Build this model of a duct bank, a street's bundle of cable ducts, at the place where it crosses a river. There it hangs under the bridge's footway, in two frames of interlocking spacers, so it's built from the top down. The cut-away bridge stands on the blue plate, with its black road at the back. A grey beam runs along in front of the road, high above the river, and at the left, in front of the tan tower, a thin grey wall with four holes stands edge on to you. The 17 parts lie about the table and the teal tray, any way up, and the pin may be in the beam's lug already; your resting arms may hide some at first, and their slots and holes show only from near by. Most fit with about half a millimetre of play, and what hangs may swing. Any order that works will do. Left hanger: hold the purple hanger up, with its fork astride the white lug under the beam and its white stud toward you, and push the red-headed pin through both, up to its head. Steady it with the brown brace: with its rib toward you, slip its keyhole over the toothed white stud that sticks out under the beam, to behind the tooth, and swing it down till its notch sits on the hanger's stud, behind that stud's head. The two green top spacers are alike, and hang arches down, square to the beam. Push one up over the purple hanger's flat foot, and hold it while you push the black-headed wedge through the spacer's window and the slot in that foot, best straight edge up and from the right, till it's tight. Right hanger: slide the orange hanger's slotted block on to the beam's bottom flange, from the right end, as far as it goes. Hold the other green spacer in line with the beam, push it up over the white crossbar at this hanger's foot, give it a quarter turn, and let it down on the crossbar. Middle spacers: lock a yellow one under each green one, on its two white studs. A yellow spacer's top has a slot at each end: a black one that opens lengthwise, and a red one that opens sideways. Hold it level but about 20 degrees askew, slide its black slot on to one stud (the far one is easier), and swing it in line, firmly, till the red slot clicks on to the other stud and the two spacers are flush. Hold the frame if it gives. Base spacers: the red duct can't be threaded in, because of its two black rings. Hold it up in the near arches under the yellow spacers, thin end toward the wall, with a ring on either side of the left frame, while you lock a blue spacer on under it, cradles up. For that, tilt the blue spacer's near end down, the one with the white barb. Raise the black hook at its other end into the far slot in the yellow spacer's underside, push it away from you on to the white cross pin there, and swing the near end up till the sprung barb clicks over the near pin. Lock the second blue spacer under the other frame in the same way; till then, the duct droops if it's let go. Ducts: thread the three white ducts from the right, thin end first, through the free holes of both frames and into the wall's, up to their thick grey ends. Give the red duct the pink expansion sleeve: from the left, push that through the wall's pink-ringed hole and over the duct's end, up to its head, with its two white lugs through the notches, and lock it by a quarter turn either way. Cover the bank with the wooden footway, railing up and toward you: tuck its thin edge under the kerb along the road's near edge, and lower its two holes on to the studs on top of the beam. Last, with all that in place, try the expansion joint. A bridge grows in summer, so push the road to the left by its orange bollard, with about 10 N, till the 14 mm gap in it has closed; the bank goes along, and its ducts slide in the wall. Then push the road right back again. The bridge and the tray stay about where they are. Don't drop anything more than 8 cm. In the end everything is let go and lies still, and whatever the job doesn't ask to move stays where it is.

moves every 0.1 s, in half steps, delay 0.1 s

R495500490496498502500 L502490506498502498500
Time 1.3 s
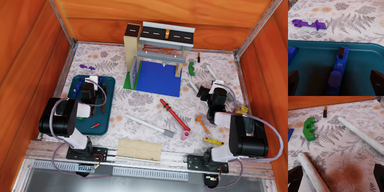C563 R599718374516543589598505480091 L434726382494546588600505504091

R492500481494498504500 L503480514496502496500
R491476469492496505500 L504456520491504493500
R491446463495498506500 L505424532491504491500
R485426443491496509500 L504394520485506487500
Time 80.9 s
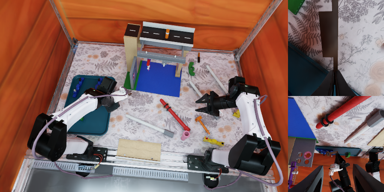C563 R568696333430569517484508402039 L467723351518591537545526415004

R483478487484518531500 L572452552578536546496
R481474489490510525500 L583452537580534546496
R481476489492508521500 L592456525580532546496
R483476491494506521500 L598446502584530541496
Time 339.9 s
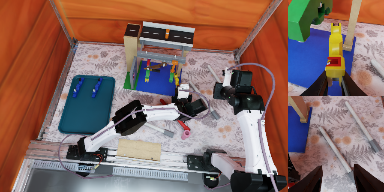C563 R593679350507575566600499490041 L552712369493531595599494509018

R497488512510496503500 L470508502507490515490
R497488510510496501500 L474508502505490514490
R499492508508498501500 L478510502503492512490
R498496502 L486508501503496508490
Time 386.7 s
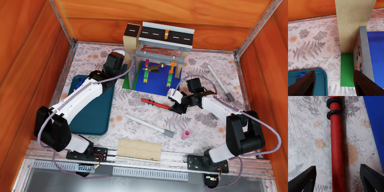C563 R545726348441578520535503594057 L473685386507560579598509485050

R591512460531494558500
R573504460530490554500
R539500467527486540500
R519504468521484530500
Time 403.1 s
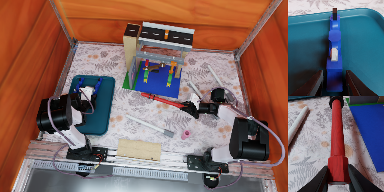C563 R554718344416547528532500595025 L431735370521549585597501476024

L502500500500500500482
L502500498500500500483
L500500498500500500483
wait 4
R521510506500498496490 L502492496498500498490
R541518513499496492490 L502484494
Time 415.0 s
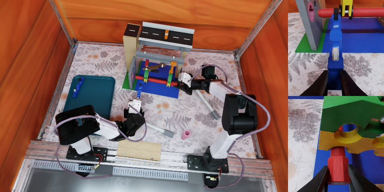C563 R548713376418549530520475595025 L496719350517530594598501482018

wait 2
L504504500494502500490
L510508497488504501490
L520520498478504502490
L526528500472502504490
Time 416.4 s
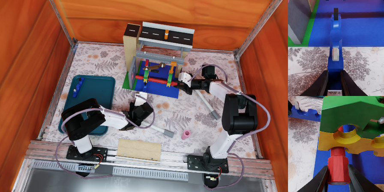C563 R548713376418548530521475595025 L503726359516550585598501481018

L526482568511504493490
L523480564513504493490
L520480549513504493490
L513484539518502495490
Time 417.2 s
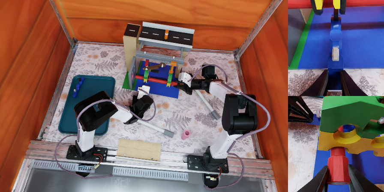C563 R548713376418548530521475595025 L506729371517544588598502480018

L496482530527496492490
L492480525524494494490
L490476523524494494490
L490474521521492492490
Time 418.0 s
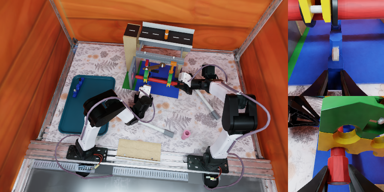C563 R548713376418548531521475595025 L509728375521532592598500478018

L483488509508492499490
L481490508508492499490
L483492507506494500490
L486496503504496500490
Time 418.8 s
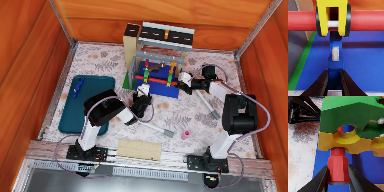C563 R548713376418548531521475595025 L507726377518528594598500482018

hold
L500496496496502500490
L498492496492502501490
L500492496494502500490
L500488496494502498490
L502482498
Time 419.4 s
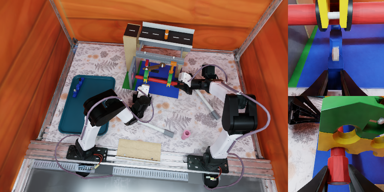C563 R548713376418548531521475595025 L506728377517530594598502482018

L502480498498502494490
L504480500498502494490
L504480500498502494490
L504482500500502494490
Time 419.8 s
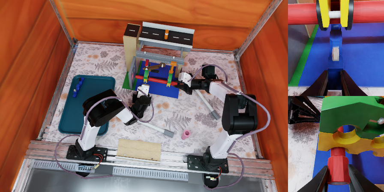C563 R548713376418548531521475595025 L506727376517531594598503482018

L506490500
L504500500
L504504500
hold
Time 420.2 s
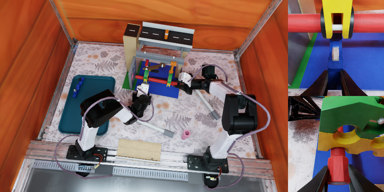C563 R548713376418548531521475595025 L506725376517530594598501482018

hold
hold
hold
hold
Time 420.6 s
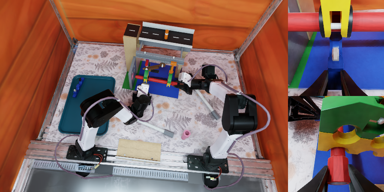C563 R548713376418548531521475595025 L506725376518531594598500481018

hold
L502502502
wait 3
L502500502
hold
L502498502
hold
hold
L502496502
L502496502
L502496502
L502494502
L502494500
L500496500
L500496500
L500496500
L500494500
L500494500
L500494498
L500494500
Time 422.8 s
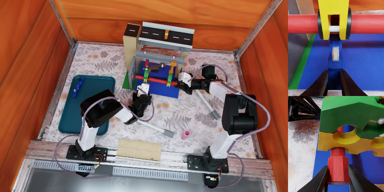C563 R548713376418548531521475595025 L506725377518530594598500481018

L500492500
L500492498
L500490498
L500490500
L500488500
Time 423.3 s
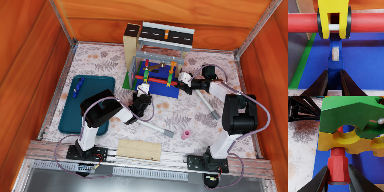C563 R548713376418548531521475595025 L506725377517531593598501481018

L500488500
L500488500
L500488500
L500488500
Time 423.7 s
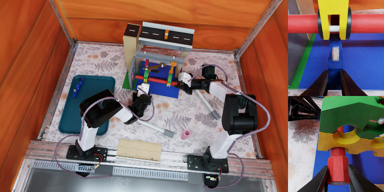C563 R548713376418548531521475595025 L506725376517531593598501481018

L500490500
L500494500
hold
hold
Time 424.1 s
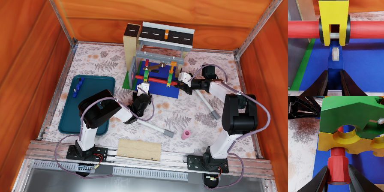C563 R548713376418548531521475595025 L506723377518530594598500481018

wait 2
L500498500
L500494500
L500488500
L500484500
L500484500
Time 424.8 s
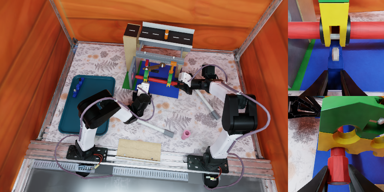C563 R548713376418548531521475595025 L506723376518531594598500481018

L502486500
L502492500
L502496500
L502498502
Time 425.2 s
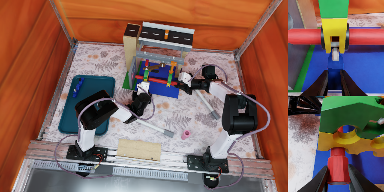C563 R548713376418548531521475595025 L506721376518531594598500481018

hold
L502502506500502500490
L503508508
L503510510498502500490
L503506512
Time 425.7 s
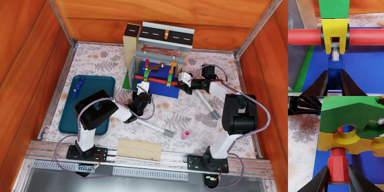C563 R548713376418548531521475595025 L506721377518531593598500481018

L503504516
L505502516500500500490
L505500516
L505502512
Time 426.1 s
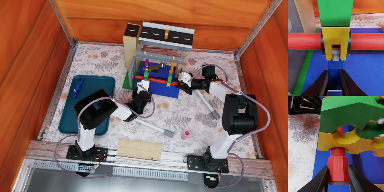C563 R548713376418548531521475595025 L507720378519532593598500481018

L503502510
L503504508
L502504506
L502504506
L502504506
L502504506
L502504506
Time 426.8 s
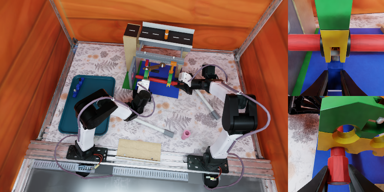C563 R548713376418548531521475595025 L507720379519532593598499480018

L502504504
L500502502
hold
hold
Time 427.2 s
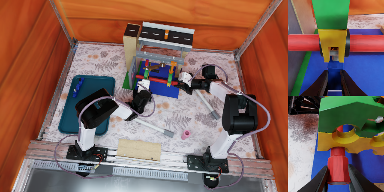C563 R548713377418548531521474594025 L507720379519531593598499480018

hold
L500490500498500498490
L500480498496500496490
L500478496492500497490
L498476494486498497490
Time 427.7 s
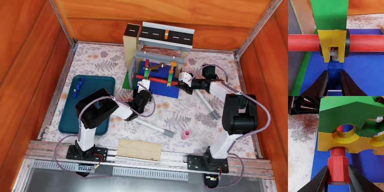C563 R548713377418548532521474594025 L508720380519531593598500480018

L495472492482498499490
L495472490480498500490
L493472491478500500490
L495470490478500498490
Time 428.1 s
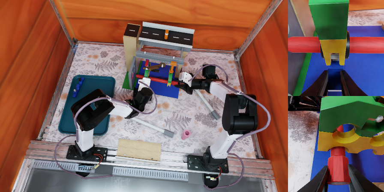C563 R548713377418548532521474594025 L507718379517538591598501481018

L495468488478500498490
L493470489478498498490
L495468490480498498490
L495464492484500497490
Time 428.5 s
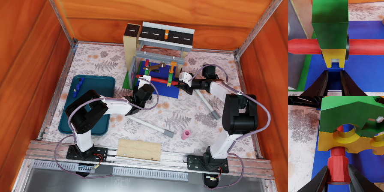C563 R548713376418548531521475594025 L507717378516547587598501481018

L495462492486500495490
L496456494490500495490
L496456496492498495490
R502500504 L496456498495498492490
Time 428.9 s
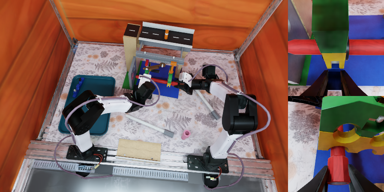C563 R548713376418548530521476595025 L507716377516554583598501481018

R502500506 L498456500499498492490
R502500506 L498456502501498490490
R502500506 L498456502501498490490
R502500506 L498456502501498490490
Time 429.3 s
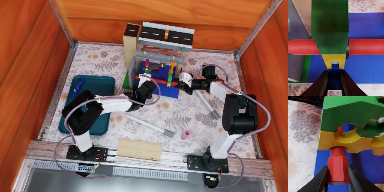C563 R548713376417548530520476595025 L507716376515556582598502481018

R502500506 L498456502503498492490
R502500506 L498456502503498492490
R502500506 L496470502507498493490
R502500506 L498484502511498493490
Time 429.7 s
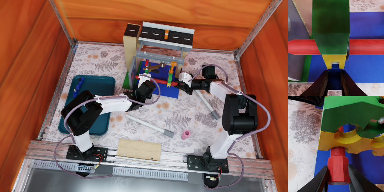C563 R548713376417548530520476595025 L506715376515557581598501480018

R502500506 L500494502516498495490
R502500506 L502500504519498492490
R502502506 L502504504522498494490
R502502504 L502504504520498494490
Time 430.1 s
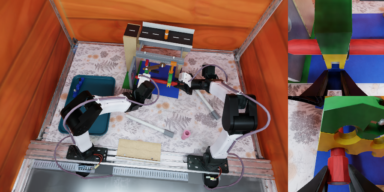C563 R548713376417547530520475595025 L506716376517555582598500480018

R502500504 L504508504520498496490
L504512504522498496490
L504514502522496496490
L502516500520496498490
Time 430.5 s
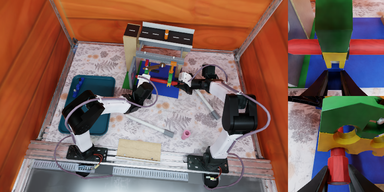C563 R548713377418548531521474594025 L507716378519550585598498479018

L502518496518496499490
R498500494 L500516494516496501490
R498500494 L499514492512496501490
R498500494 L497512490510496501490
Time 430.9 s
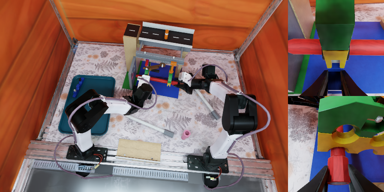C563 R548713377419549532522474594025 L507717379520545587598498479018

R498500494 L497510490508496503490
R496498494 L497512490508496503490
R498500494 L499510490508496501490
R498498494 L497508492508498501490
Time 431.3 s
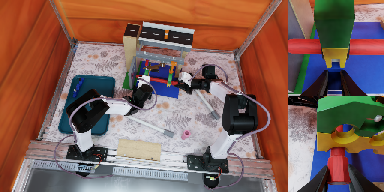C563 R548713377419549532521474594025 L507718379519544588598498479018

R498498496 L498506494
R498498498 L498502496
hold
hold
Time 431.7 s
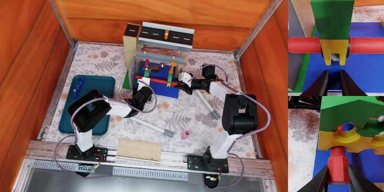C563 R548713376418549531521475595025 L507719378519541589598499480018

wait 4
L504488502496500498490
L506474504492502497490
L506470504486502497490
L506466502480502498490
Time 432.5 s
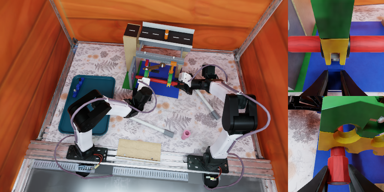C563 R548713376418548530521475595025 L507719378518542589598500480018

L504464500478502498490
L506462496476504496490
L506462496476504496490
L506460496477504494490
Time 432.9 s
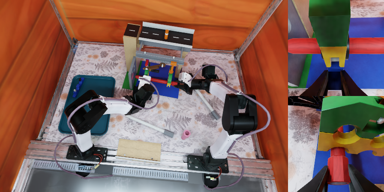C563 R548713376418548530520475595025 L507717377515548586598502481018

L506458498479504494490
L508456497483504491490
L508454497485504491490
L508450499487504491490
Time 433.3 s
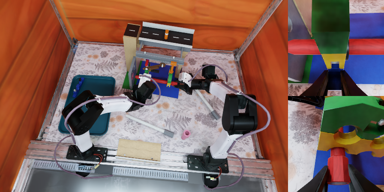C563 R548712376417547530520475595025 L506716377514555582598503481018

R502502504 L508450501489504491490
R502502504 L508450503491504489490
R502502506 L510450505493504489490
R504502506 L510450505495506486490
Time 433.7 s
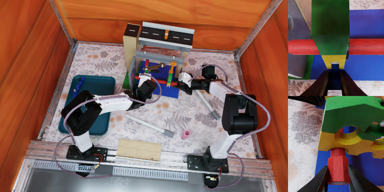C563 R547712375417547529520476595025 L506715376513559580598504482018

R504502506 L510452505497506486490
R504502506 L510452505497506486490
R504502506 L514452505499506486490
R504502506 L518456505501506486490
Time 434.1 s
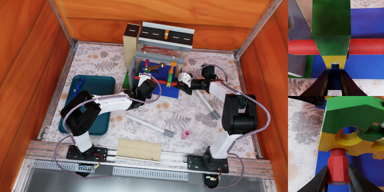C563 R547712375417547529519476595025 L505715375513561579598503481018

R507502507 L517472509509504489490
R507502507 L515484511513502489490
R507502507 L513492511515502491490
R506502505 L513500511521502490490
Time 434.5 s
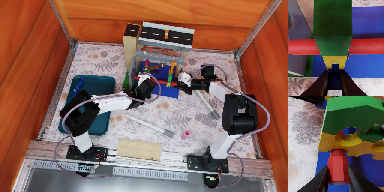C563 R547712375417547529519476595025 L505715375513561578598503481018

R506500505 L513504511523502490490
R504500504 L511504511521500490490
R504500502 L509508511519498492490
L509510509522498494490
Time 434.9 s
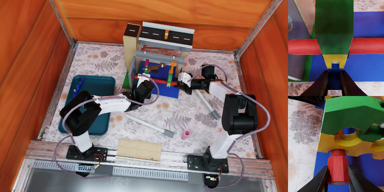C563 R547712376417548530519475595025 L506716376516556581598501480018

L507514507522498494490
L504516506520498496490
L502518504520496496490
R498500496 L500518500516496499490
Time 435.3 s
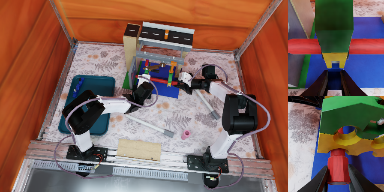C563 R548713377418548531521474594025 L507717378519550585598499479018

R496500494 L498516498512496499490
R495500492 L498514494508496501490
R495500492 L496516494506496502490
R495500492 L495516492506496502490
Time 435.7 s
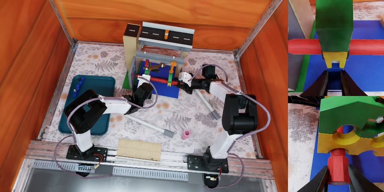C563 R548713377418548532522474594025 L507717379519547586598498479018

R495500492 L495516492506496502490
R495500492 L496514494506496502490
R496500494 L496514494
R496500494 L496514494
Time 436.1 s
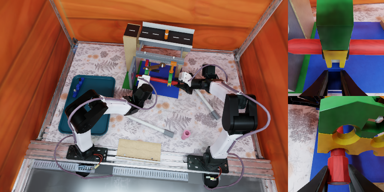C563 R548713377419548532522474594025 L507717379519545587598498479018

R496500494 L496514494
R496500494 L496514494
R496500494 L496512494
R496500494 L496514494
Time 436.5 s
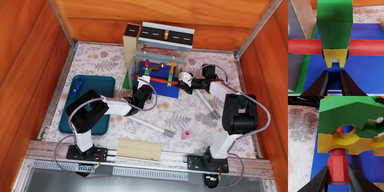C563 R548713377418548532521474594025 L507717378519543588598498480018

R496500496 L496514496
R496500496 L496512496
R496498496 L496512498
R498498496 L498512498
